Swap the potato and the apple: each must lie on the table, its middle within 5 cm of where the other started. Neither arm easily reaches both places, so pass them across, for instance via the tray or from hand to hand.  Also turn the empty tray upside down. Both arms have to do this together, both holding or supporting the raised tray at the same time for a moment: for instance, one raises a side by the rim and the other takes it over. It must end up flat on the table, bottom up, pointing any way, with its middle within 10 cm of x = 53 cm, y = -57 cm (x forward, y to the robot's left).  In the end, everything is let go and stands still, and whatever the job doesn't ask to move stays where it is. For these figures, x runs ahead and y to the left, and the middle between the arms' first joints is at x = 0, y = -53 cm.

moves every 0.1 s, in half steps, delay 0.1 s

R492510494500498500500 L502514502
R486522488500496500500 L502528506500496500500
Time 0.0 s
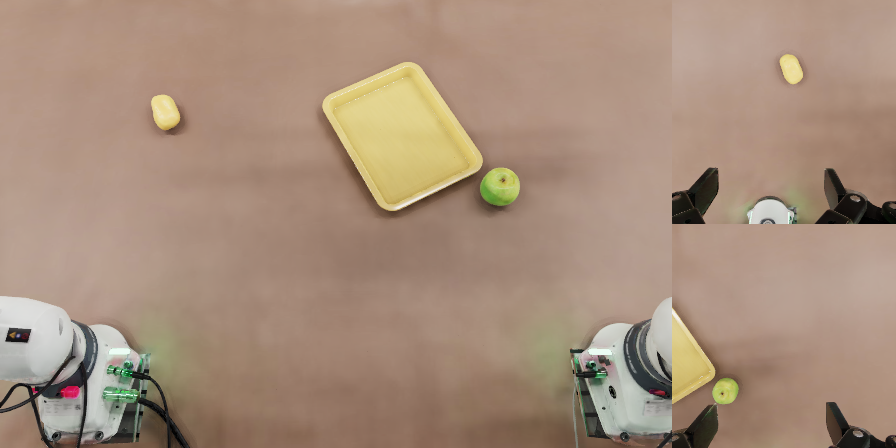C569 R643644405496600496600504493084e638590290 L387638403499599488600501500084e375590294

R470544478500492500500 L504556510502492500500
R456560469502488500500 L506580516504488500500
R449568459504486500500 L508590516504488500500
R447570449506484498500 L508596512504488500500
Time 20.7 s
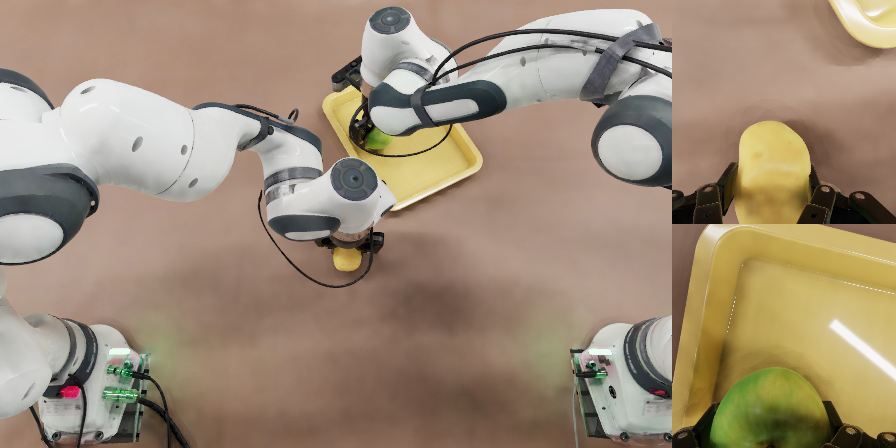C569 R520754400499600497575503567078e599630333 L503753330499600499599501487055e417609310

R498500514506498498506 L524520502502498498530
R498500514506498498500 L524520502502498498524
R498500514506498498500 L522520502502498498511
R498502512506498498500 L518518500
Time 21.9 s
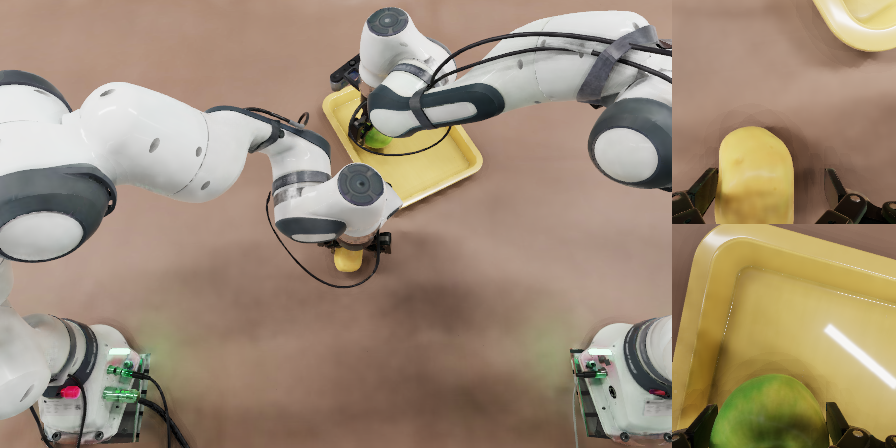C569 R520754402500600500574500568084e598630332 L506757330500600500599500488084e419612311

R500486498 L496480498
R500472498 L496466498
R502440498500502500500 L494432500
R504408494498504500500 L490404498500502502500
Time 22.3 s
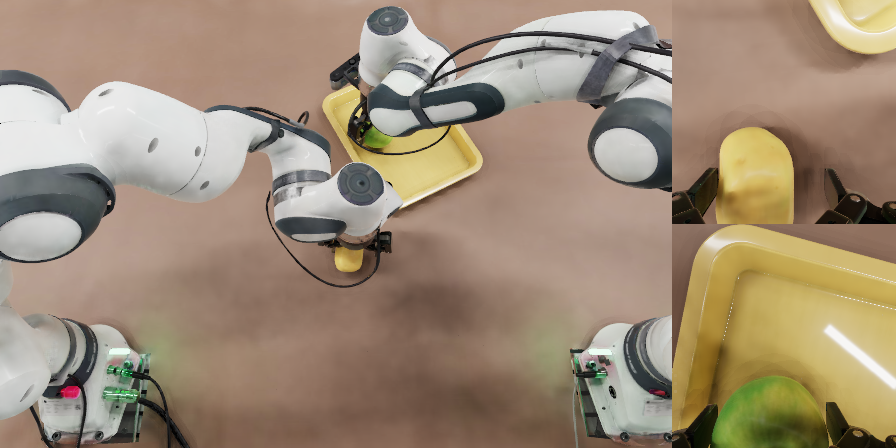C569 R520753403500600501574500567084e598629332 L507755331501600500599499488084e419611311

R524382476498512498500 L464382504500510502500
R539366457496520498500 L440370511500516502500
R559390431494524500500 L412394519500520500500
R577420411492526500500 L390424524500520500500
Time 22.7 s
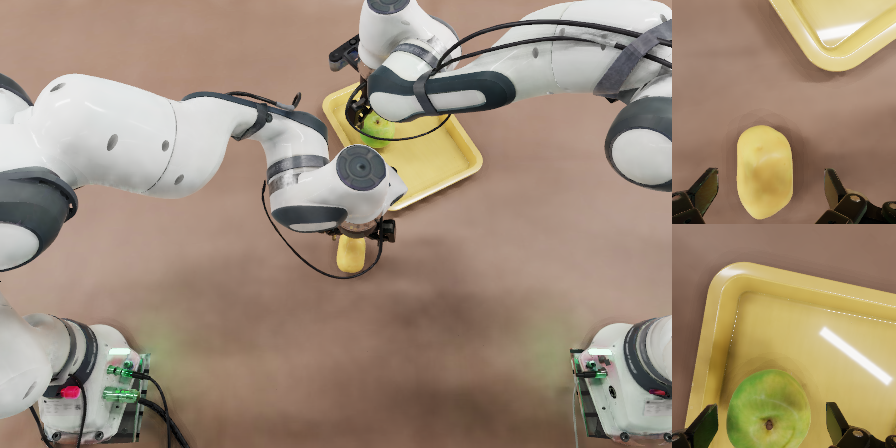C569 R520739405500600504578498563084e600623328 L506741333502600503599498484084e412605306

R589448397492526500500 L380450522500520500500
R573470413492520502500 L406472509498516500500
R563480405494518504500 L414482513500516500500
R555486399494520504500 L418486519500516498500
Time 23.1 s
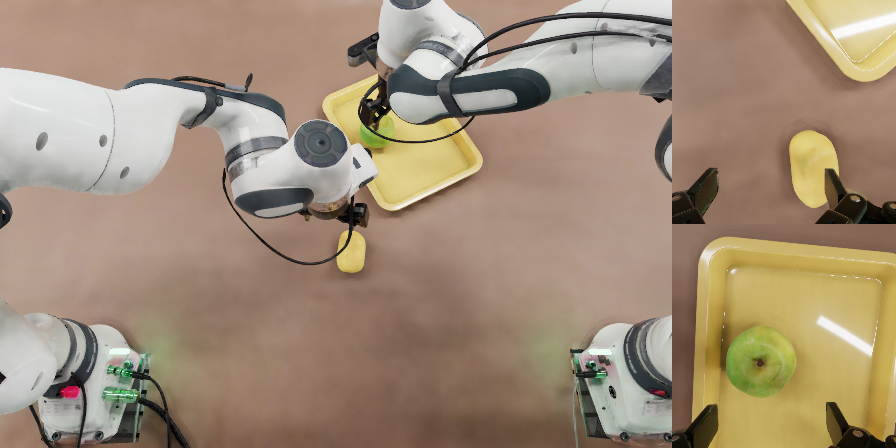C569 R529732396502600503584497553084e606612321 L493733339502600505597499476084e402597301

R552488387494524504500 L414486531500518496500
R545488403494518504500 L428486525500514496500
R539486399496520502500 L433484539500516498500
R533486396496522502500 L441484549502516498500
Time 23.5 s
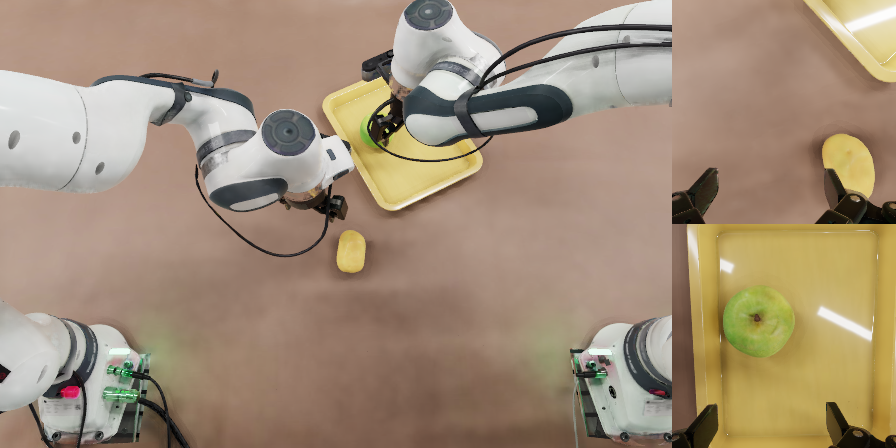C569 R534732385501600502589498545084e609605314 L483733345503600506595499469084e397595299

R528488384496524504500 L443484563502518496500
R525488402496518504500 L453486551500514496500
R521488398498518504500 L461488559500514496500
R517488396498522502500 L471488564500516498500
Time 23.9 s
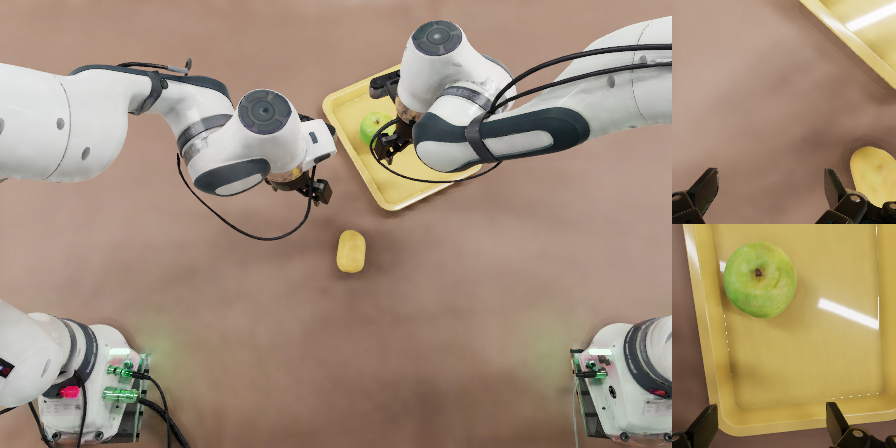C569 R535732373501600501593499537084e611601308 L477732354504600507592499462084e395594299

R512490386498524502500 L477486576502518496500
R511490404498520502500 L487488564500516496500
R503492404498520502500 L501492570500516496500
R495492404498522502500 L515498576500516496500
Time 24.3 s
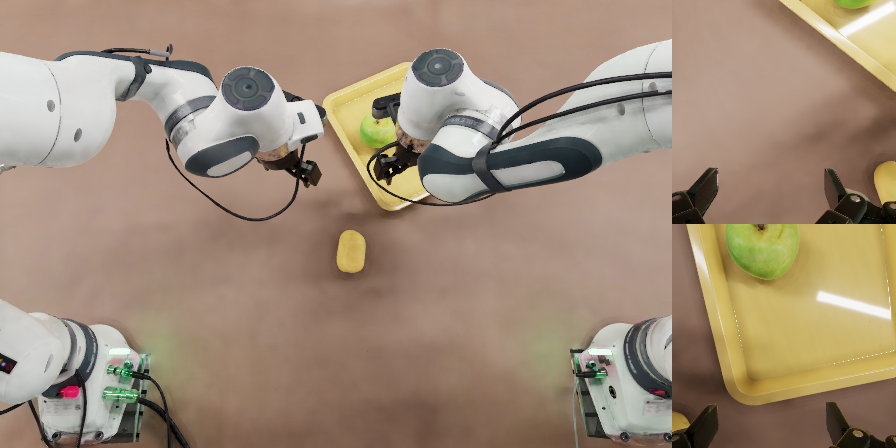C569 R535732361501600501596498528084e612598302 L473730365506599510590499455084e393594301

R487494398498524504500 L527504588500518496500
R491494416498518504500 L525510572498516498500
R481494420498520502500 L539518573498516498500
R471494426498522502500 L549520573498518498500
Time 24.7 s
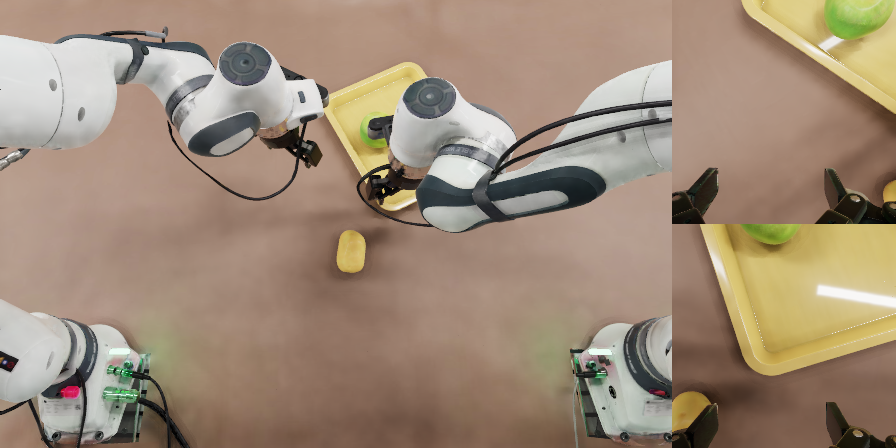C569 R530732350501600501598499519084e611597298 L475728375508599511587499450084e394596305

R457496423498524502500 L561518579498522498500
R467496438498518502500 L549516565498518500500
R455500449498518502500 L557518559498518502500
R443504457498520500500 L565518555500518502500
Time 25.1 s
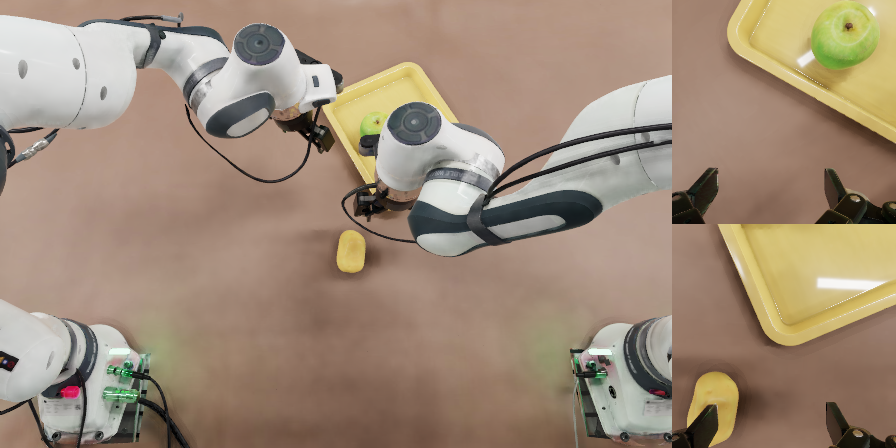C569 R524732340500600501600500508084e609597296 L482728384511599512582498443084e397601313

R427508459498522500500 L579516555500520500500
R440510467498518500500 L569516541498516500500
R446518471496516498500 L576520535498518502500
R452522475496516496500 L582522533500518502500
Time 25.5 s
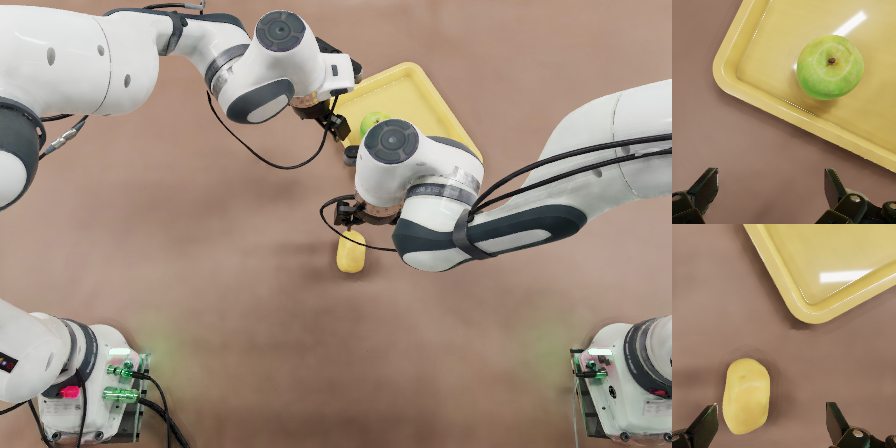C569 R514732334498600501600502498084e606598297 L491729391512598513578498438084e402606319

R450526477498516496500 L592520535500520502500
R462522481498512496500 L576520529500518500500
R478518488498508496500 L572524529500516500500
R492512496498506494500 L564526529500516502500
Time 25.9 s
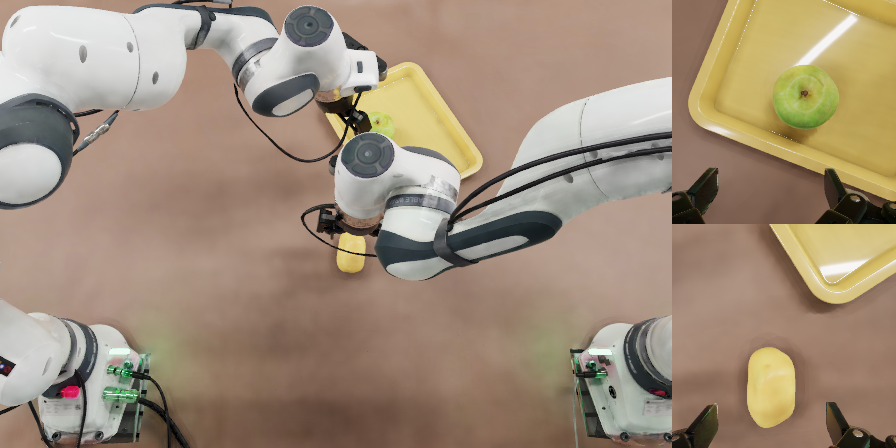C569 R506736330498600500600502491084e601602299 L503729394514598514574499433084e407612323

R502506502500504494500 L558526527498516502500
R504502500 L554524523498514502500
R504502498 L548524521498512502500
R506502496 L538522517498510502500
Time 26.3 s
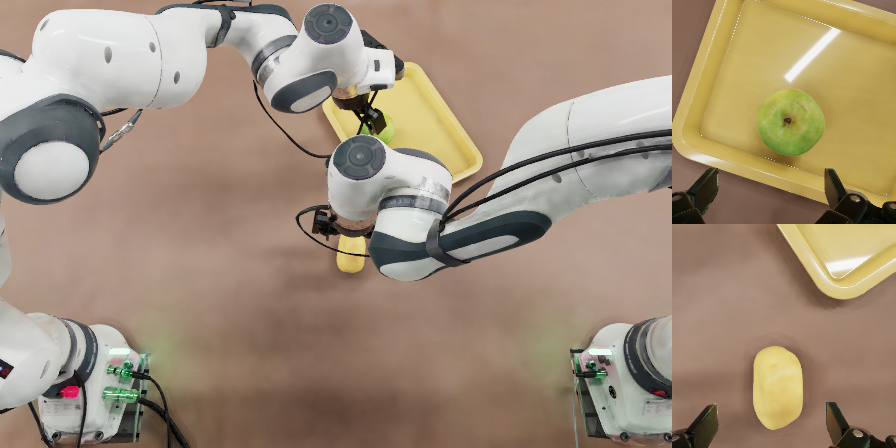C569 R504737330498600500599502489084e599603300 L511731397515598514570499429084e411617326

R508502498 L530522516498510502500
R510500498 L526522514498510502500
R510500500 L522522512498510502500
R508500500 L520522510498508502500
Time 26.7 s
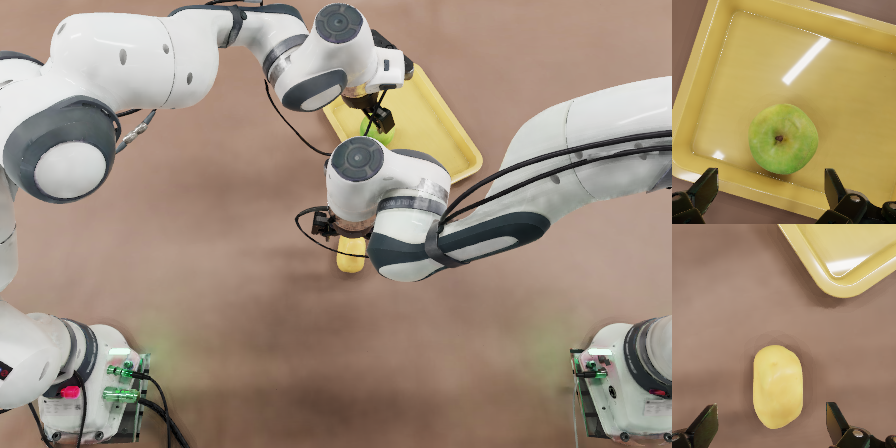C569 R505737330499600500599501489084e598603300 L515733399516598514568499427084e413621328

R504500498 L520522510498508502500
L518520508498508504500
L512516506498506504500
L508514506498506504500
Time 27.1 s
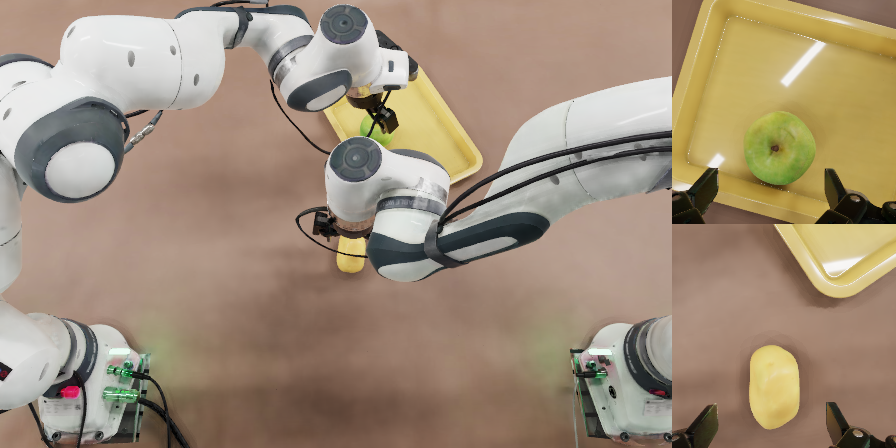C569 R505737330501600500599499489084e598603300 L517734399517598514567499426084e415623329

L504512504498506502500
L502512504498504502500
L502512504
L502512504
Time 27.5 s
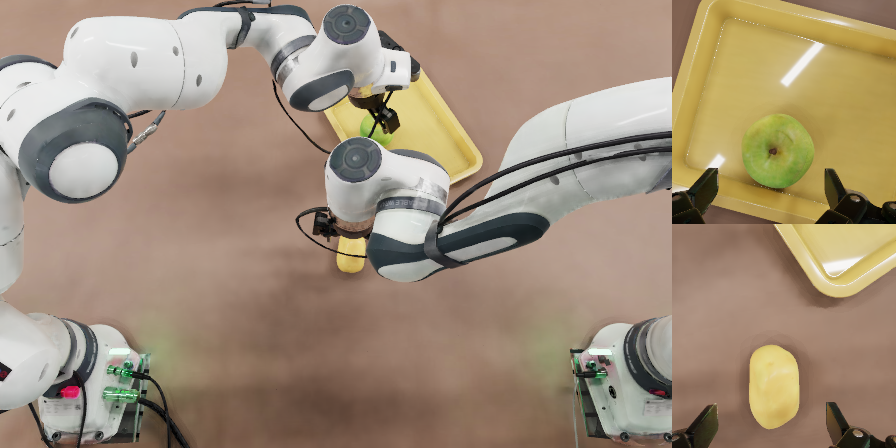C569 R505737330501600500599499489084e598603300 L518734400516598514566500425084e415624329

L502510504
L504506502
hold
L502498496
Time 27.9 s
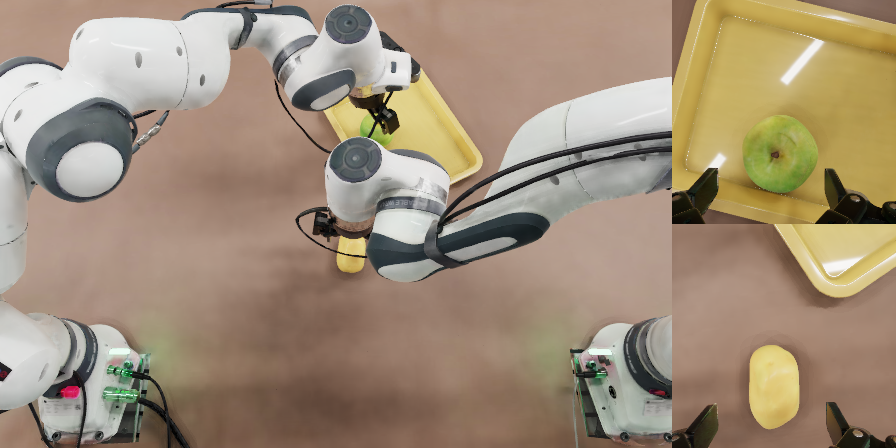C569 R505737330501600500599499489084e598603300 L518736401516598513565500424084e416625330

L500496496
L500496494
L498496496
L498496496
L498496496
L498496496
L498496496
L498496496
L498496496
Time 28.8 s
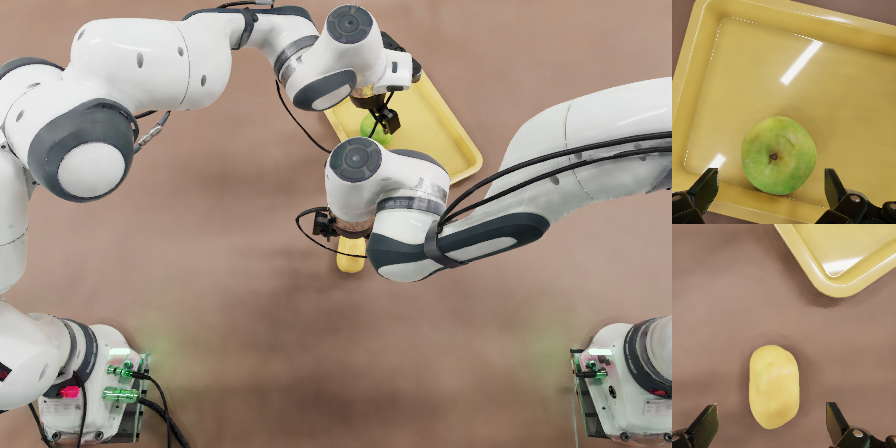C569 R505737330501600500599499489084e598603300 L518736400516598513565500424084e416626330

L498496496
L496496498
L496496498
L496498498
L496498498
L496500498
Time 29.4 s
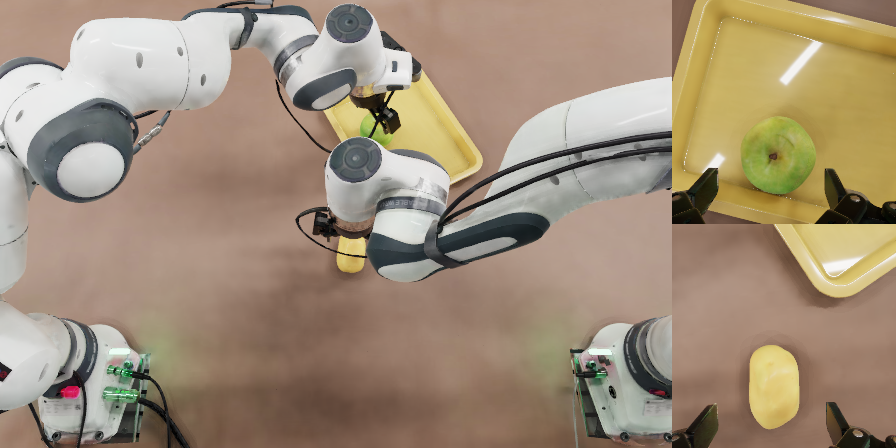C569 R505737330501600500599499489084e598603300 L518736400516598513565499424084e416625330

L498500498
L498500496
L498502498
R498506500 L498504498
R496514500 L498504498
R494534500 L500508498500502502500
R490554500498498502500 L502512500
R486572500 L504516502
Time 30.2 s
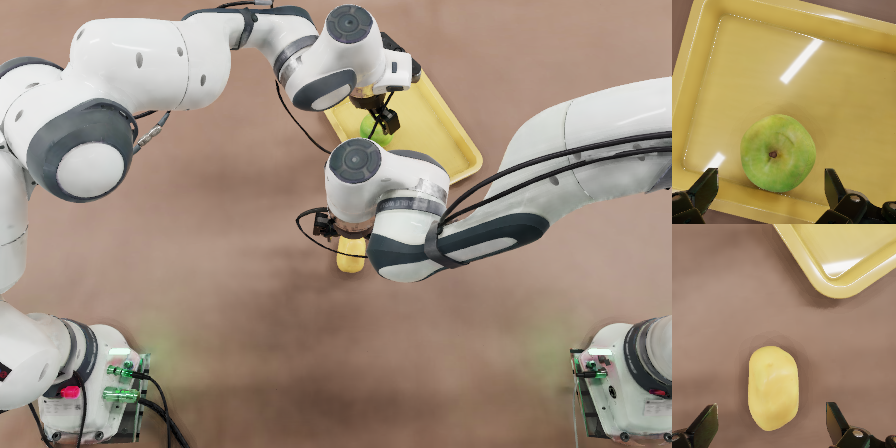C569 R505738330501600501599499489084e598604301 L518736400515598513565500424084e416625330

R486584500 L508520502
R486586500 L510526504
R486582500 L512532508
R484564500 L514546512
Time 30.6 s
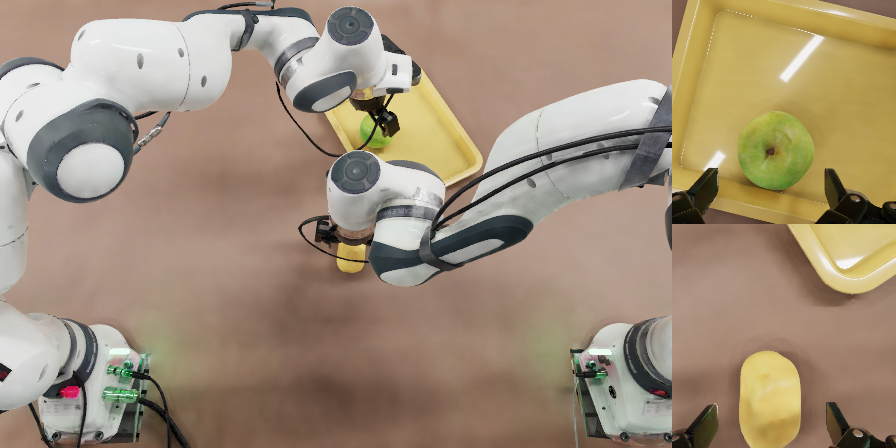C569 R506748330501600500600499490084e594608304 L518737399515598512565500424084e416626330

R484548502 L516560516
R486530502 L520574522
R486516502 L526582526
R488510502 L532582530
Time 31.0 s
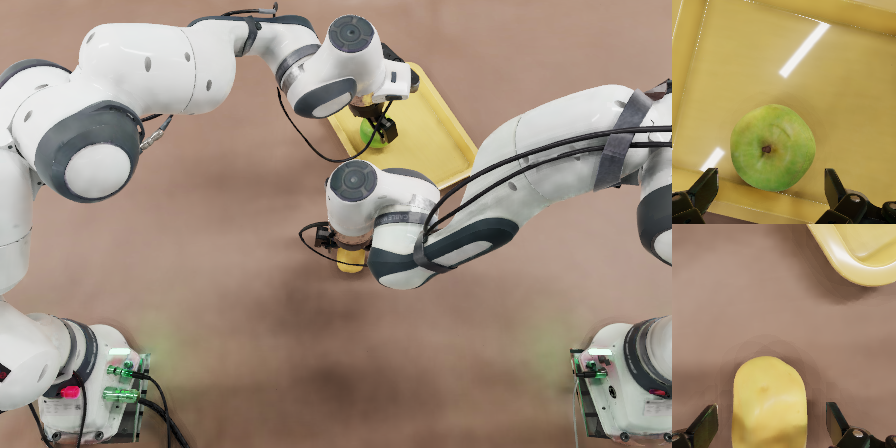C569 R505755329501600499600499490084e590612306 L517743398514599511565499424084e417628331

R490508502 L534578534
R492508502 L532562534
R492510502 L528546534506502498500
R492510500 L526532530506502498500
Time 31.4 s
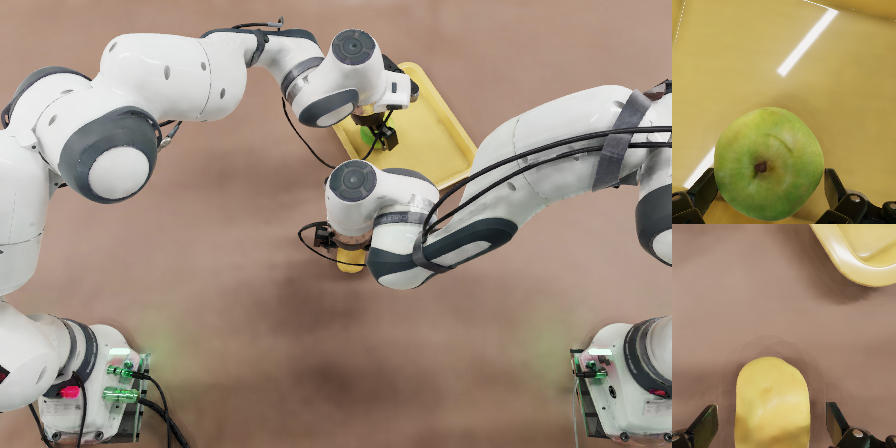C569 R504755330501600500600499490084e590612306 L518751398514599509565498424084e420633333

R494508500 L522522528506502498500
R496506500500500500460 L520518526506502498500
R498502502500500500460 L518518524506502500500
R500500502500500500460 L518518522506502500500
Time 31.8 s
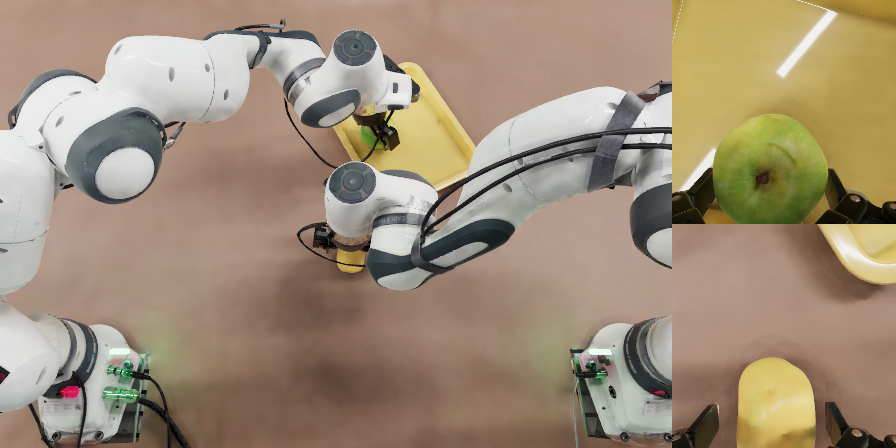C569 R504756330500600500599500490076e589613306 L519752399514599510565498424084e421635334

R500498500500500500460 L516520522506502500500
R502498500500500500460 L514518520506502500500
R502498500500500500460 L512512518
R502498500500500500460 L508504514
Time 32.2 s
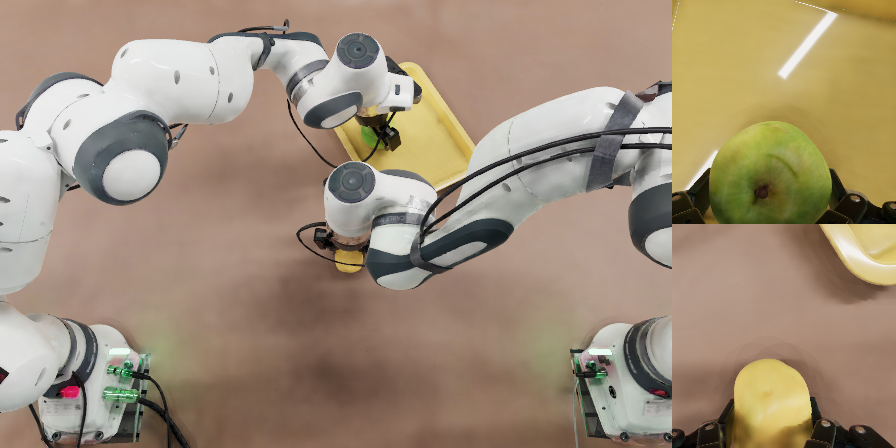C569 R503756330500600500599500490054e589613306 L521754400514598511564499423084e422637334

R502498500500500500460 L506496510
L502494506
L498494502
L496496498
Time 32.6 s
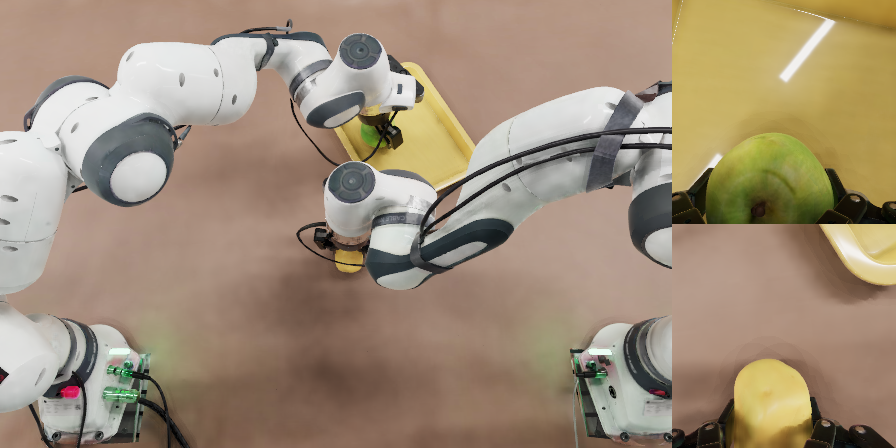C569 R503756330500600500599500490054e589613306 L522755402514598512564500423084e422639334

L496498496
L496498496500498500460
L496498496500498500460
L496498494500498500460
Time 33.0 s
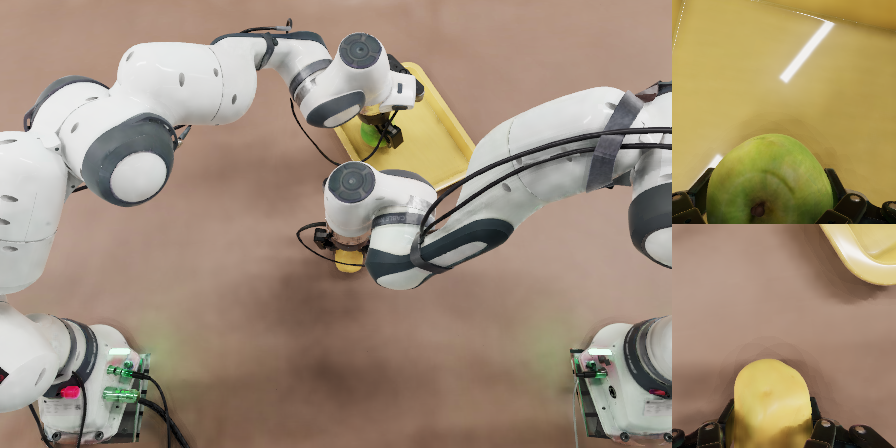C569 R503756330500600500599500490054e589613306 L522755403515598512564500423081e422639334

L494500494500498500460
L494500494500498500460
L494500494500500500460
L494500494
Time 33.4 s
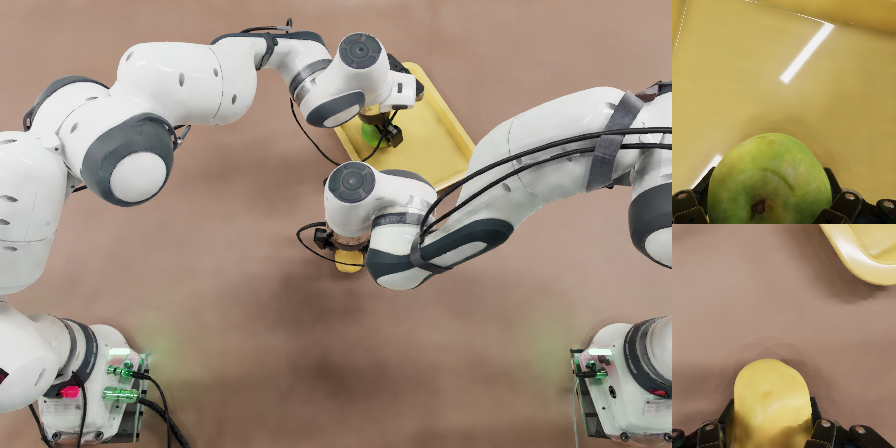C569 R503756330500600500599500490054e589613306 L522755403515598513564500424079e422639334

L494500494
L494500494
L494500494
L494498494
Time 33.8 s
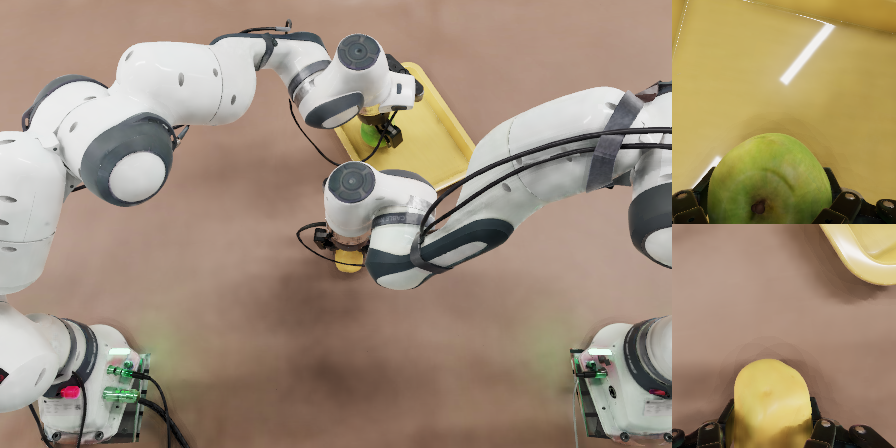C569 R503756330500600500599500490054e589613306 L522755403515598513564500423079e422639334

R502496500 L496498496
R504472500500496500490 L494474498498496502490
R504450500500494500490 L494450500496492502490
R516408502500488498490 L480408504496486502490
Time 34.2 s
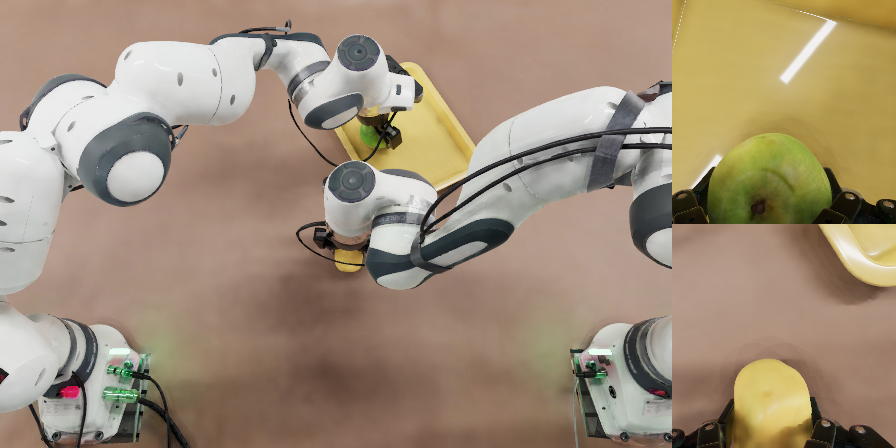C569 R503755330499600500600501490054e590612306 L521754402515598513565500424079e422637334

R532376502498484498490 L470372506494482502490
R564366509498480498490 L440362507492480502490
R592368515496480498490 L412366507490478500490
R608404517496482498490 L398402505490480500490
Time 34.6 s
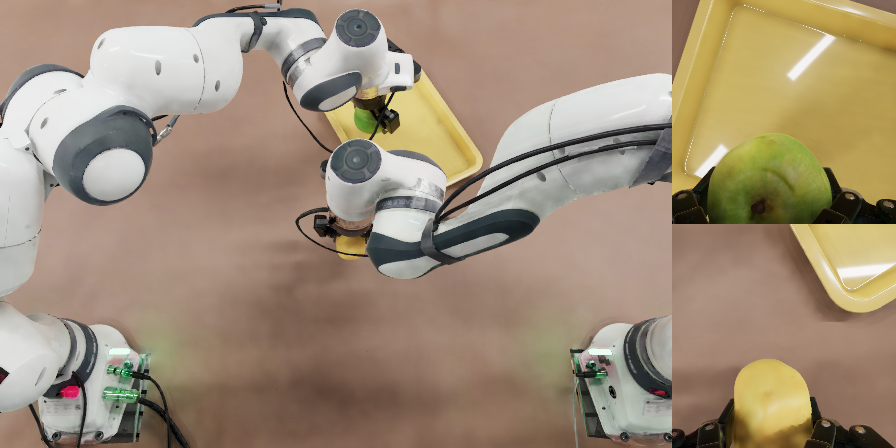C569 R505739333499600502600501497054e598605302 L516739404511598514571502430079e418629331

R614438516496484498490 L394436501490482498490
R608464513496484498490 L402462497490484498490
R578482501494488498490 L436478491492490496490
R572490503494488500490 L444484493492490494490
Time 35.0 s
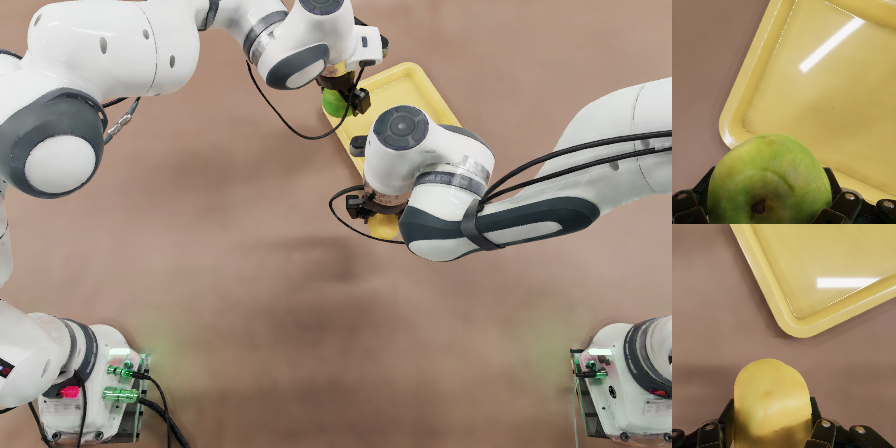C569 R521729339501600502600499505054e610596295 L499730407507599512578502437079e409618328

R570494505494488502490 L446484497494490494490
R580494513496488502490 L436484503494488494490
R564494511496490504490 L452482505496490492490
R568492515498490504490 L446480509496490492490
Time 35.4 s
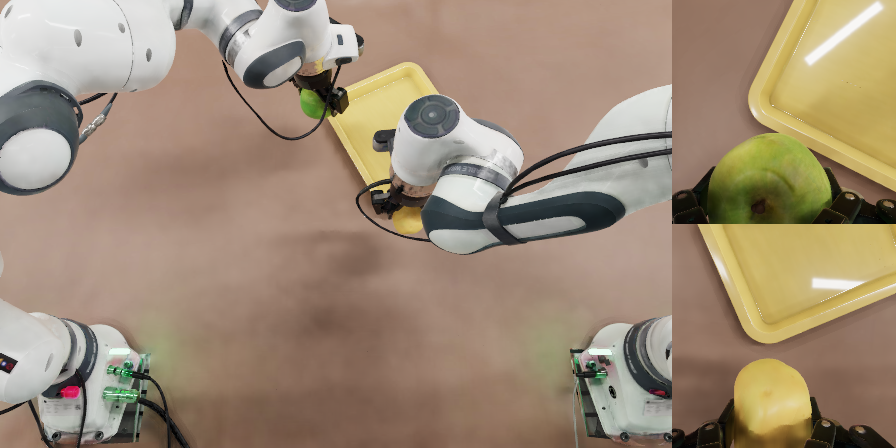C569 R533729341502600501599498510054e615594291 L487731407505599510581502441079e404613327

R570492517498488504490 L442480509496490492490
R580492521498488504490 L432480511496490494490
R564492515498490506490 L448478511498492494490
R566490517498490506490 L444478513498492494490
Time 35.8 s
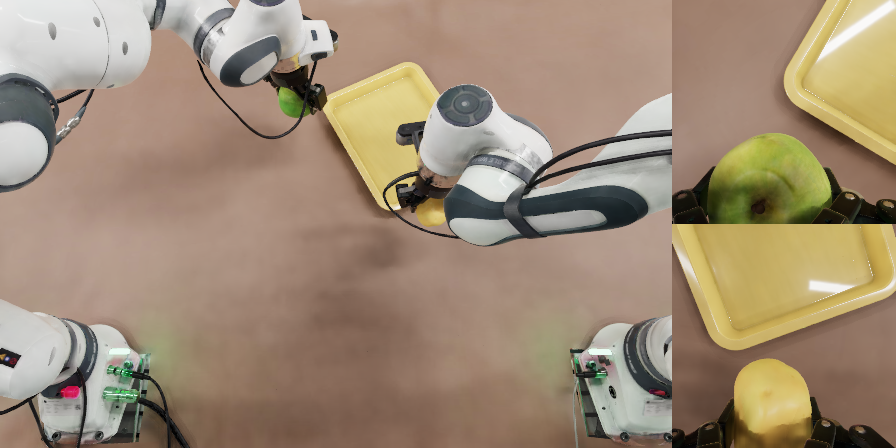C569 R544729345502600501599497515054e619592288 L475731408504600509585501447079e399610325

R568490517498488506490 L442478513498492492490
R578490521498488504490 L434478515498492492490
R562492517498490504490 L448478515498496494490
R564492519500490506490 L444478517498496494490
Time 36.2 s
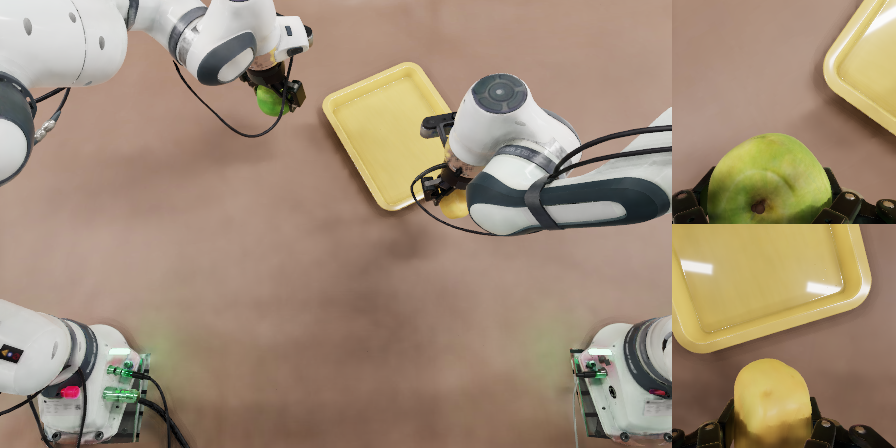C569 R556729349503600500598498520054e623590284 L463731409503600507588501453079e395607323

R566494521500488506490 L442478517498494494490
R574494523500488506490 L434478519498494494490
R560492519498490506490 L450478519500496494490
R560496519498490506490 L446478521500496492490
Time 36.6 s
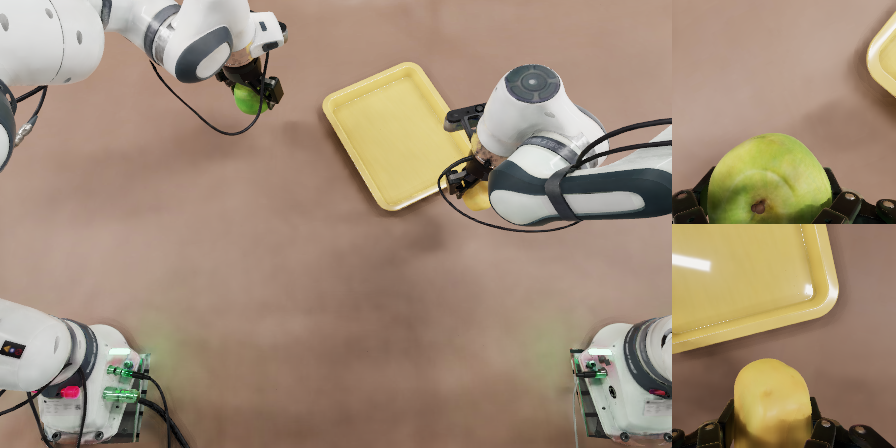C569 R567729353502600500597498525054e626589282 L451731410501600506591501459079e391604322

R562502521500488506490 L444478521500496492490
R572508525500488506490 L434478523498494494490
R556506519500490506490 L450478521500496494490
R552518517500490504490 L448478523500496494490
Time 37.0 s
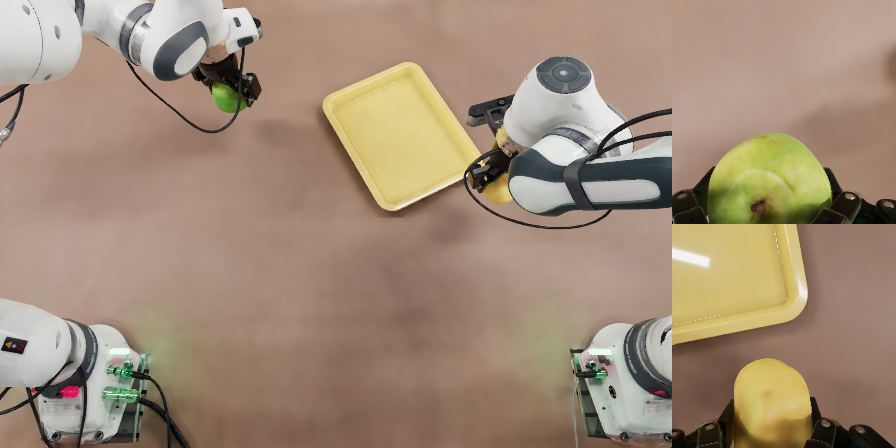C569 R578730356502600500595498530054e628589281 L439731412501600505593501464079e388602320

R544530517500488504490 L444478521500496494490
R548542519500486504490 L434478523500494494490
R536540517500490504490 L450478523500498494490
R524542516498492504490 L446478525500496494490
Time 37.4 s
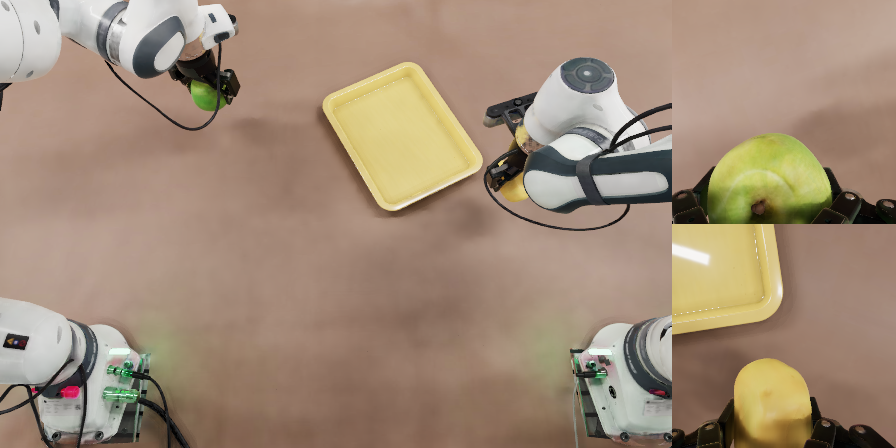C569 R587734358501600501594499534054e629589282 L428731413500600503595501470079e385601319

R512542514498492502490 L444478525500496494490
R506544514498490502490 L434480527500494494490
R502538512498492502490 L450480525500498494490
R500528512500494502490 L446484525500496494490
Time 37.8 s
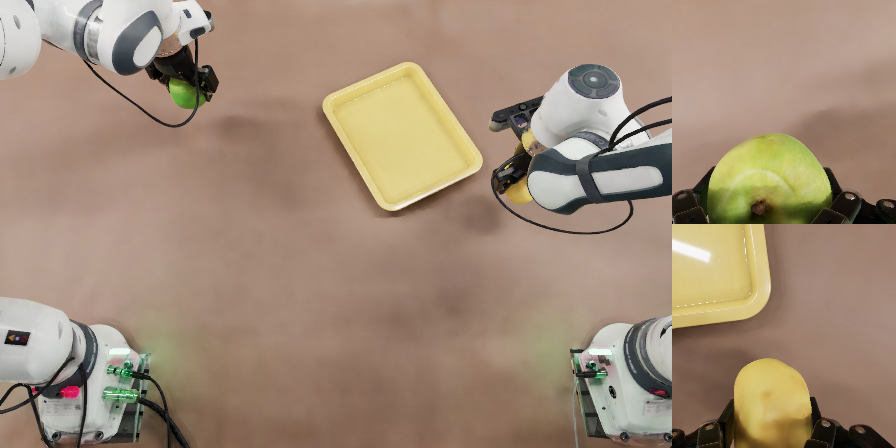C569 R590739359501600500593499536054e629590286 L416731415499600502597502476079e382600319

R498518512 L444490525500496494490
R498510510 L434494527498494494490
R498506510 L452492525500498494490
R498506510 L460504527500498494490
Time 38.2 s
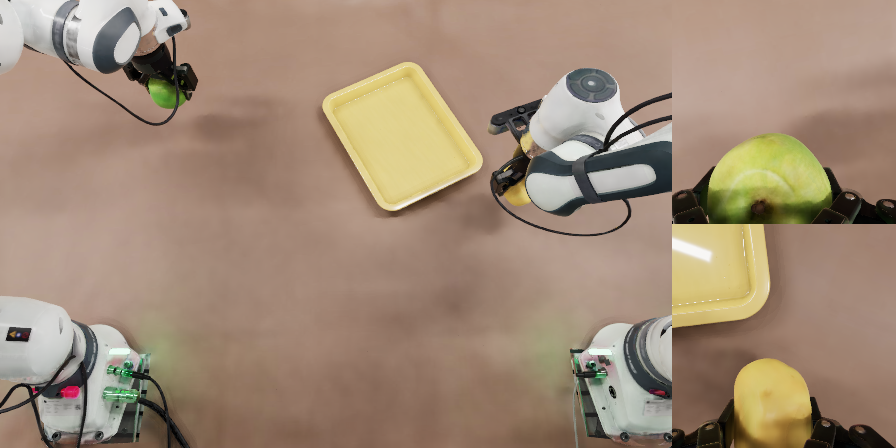C569 R590741359500600500593500536054e628590289 L404732416498600501598502481079e379600319

R498506510 L474514526500498494490
R500506508 L482520526500498494490
R500506508 L488524532502500494490
R498504506 L492526536502500492490
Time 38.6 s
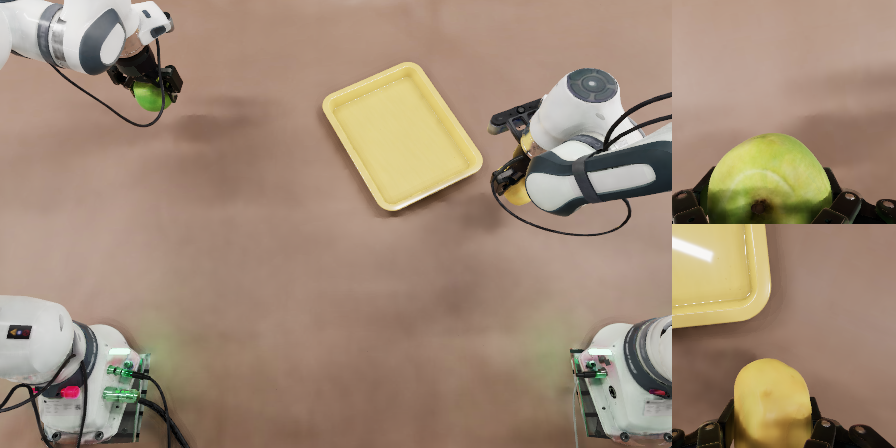C569 R590741360500600500593500538054e628590289 L397734415497600499599503485079e377600319

R498502506 L501522538502500492490
R496500504 L507522538502502492490
R496498504 L511520538504502494490
L515518540504502494490
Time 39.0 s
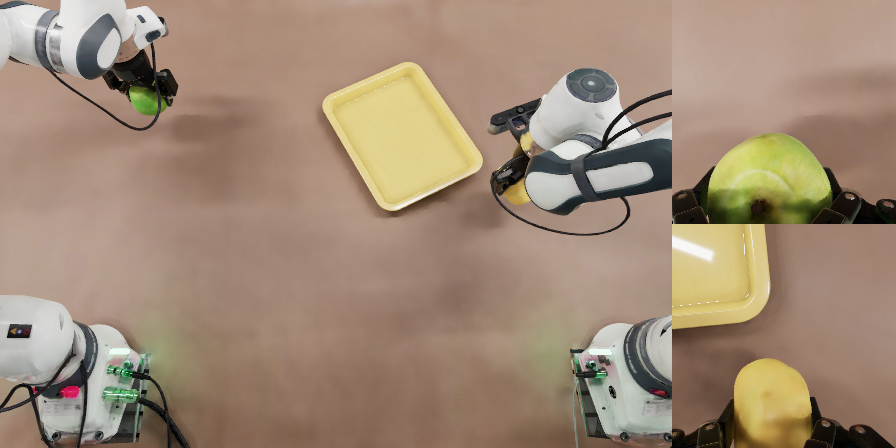C569 R590742360500600500592500538054e627591290 L393738415497600498599502488079e377601321

L515520540504502494490
L513520538502502494490
L513518538502500494490
L515512540504502494490
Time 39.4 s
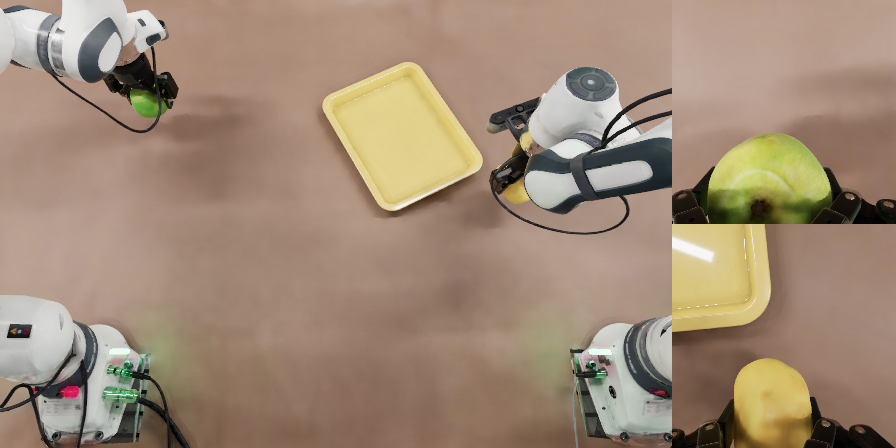C569 R590742361500600501592500538054e627591290 L393740415498600498599502488079e377602322

L517508542504502494490
L519504542504502494490
L519502540504502494490
L519502540504502494490
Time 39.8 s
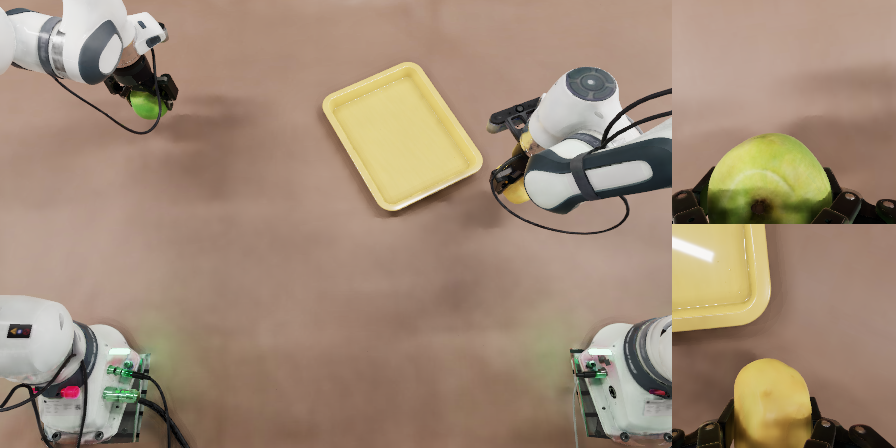C569 R590742361500600501592500538054e627591290 L392741415498600498599502488079e377603323

L519502540504502494490
L517502538504502494490
L514500532
L512500522
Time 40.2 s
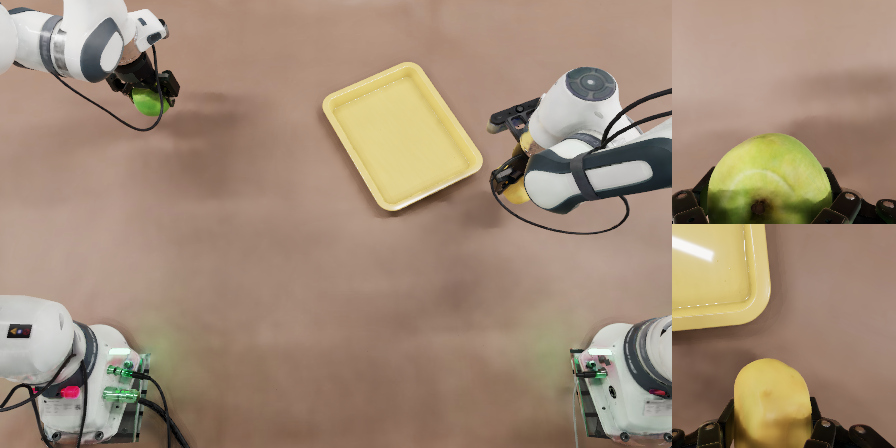C569 R590742361500600500592500538054e627591290 L393741418499600499599501489079e377604324

L508498510
L504498502
L500496496
L498496494
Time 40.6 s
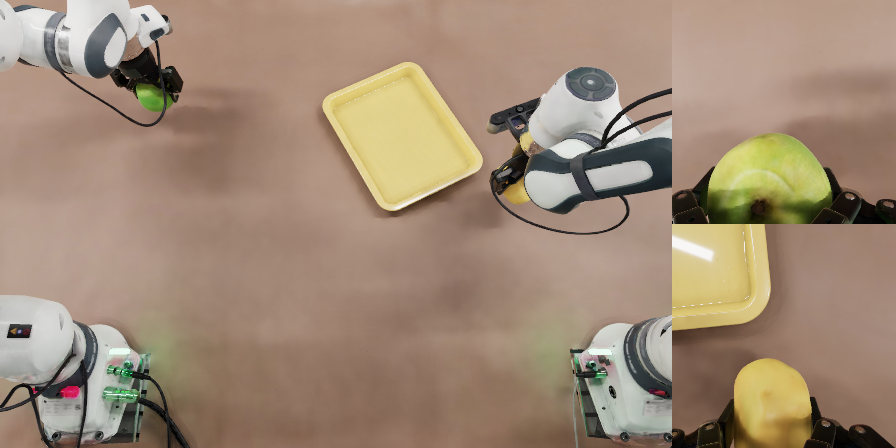C569 R590742361500600500592500538054e627591290 L395742421500600500599500488079e377605326

L498496494
L498496494
L498496494
L498496494
L498496494
L498496494
L498496494
L498496494
L498496494
L498496494
L498496494
L498496494
L500496496
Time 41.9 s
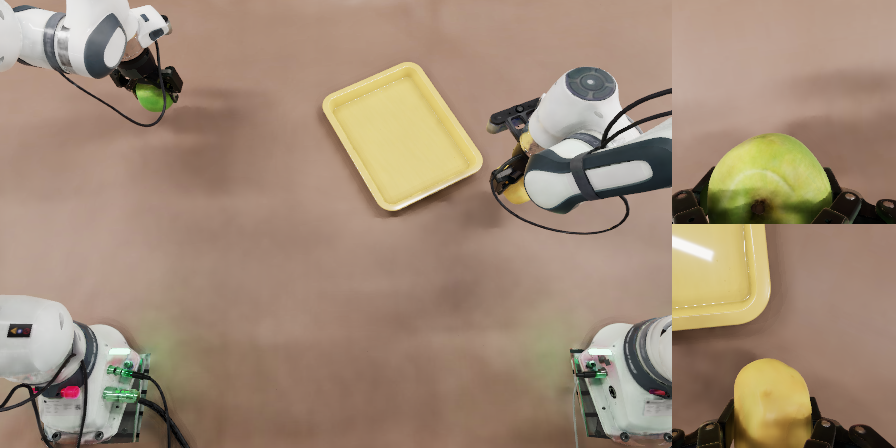C569 R590742361500600500592500538054e627591290 L395742420501600500599499488079e377605326

L500496498
hold
hold
hold
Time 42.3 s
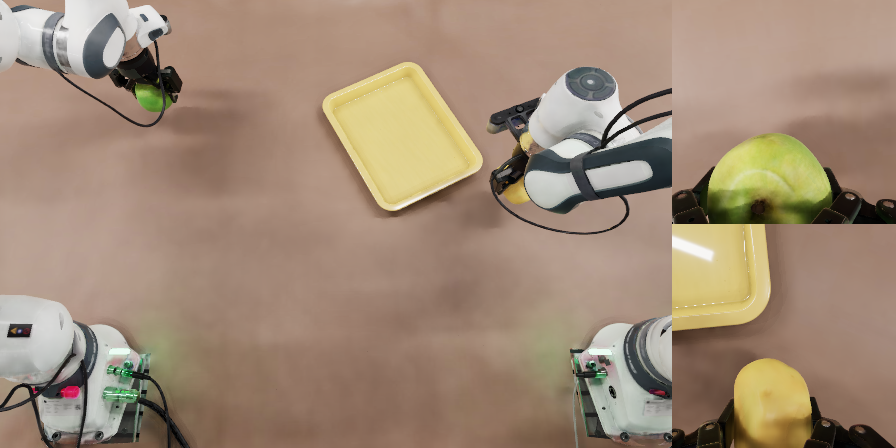C569 R590742361500600500592500538054e627591290 L395741420501600500599500488079e377604326

hold
R500510498 L500512500
R500520498 L500522500
R500544498 L500544500
R498568498 L500566504
R498578500 L500576510
